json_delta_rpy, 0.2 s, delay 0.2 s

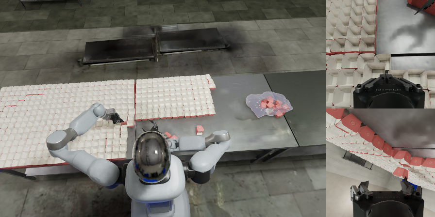R 460 71 145, 74 62 -24, -67 65 -36, 79. L 518 260 104, 14 -44 -89, -99 -3 -14, 2. Camera -186 -28 1428, 52 -4 -85, -7 -100 0

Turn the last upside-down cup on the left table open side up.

{"right": {"grip": 0.79}, "left": {"position": {"x": -1.2, "y": 0.4, "z": -18.9}, "grip": 0.01}}
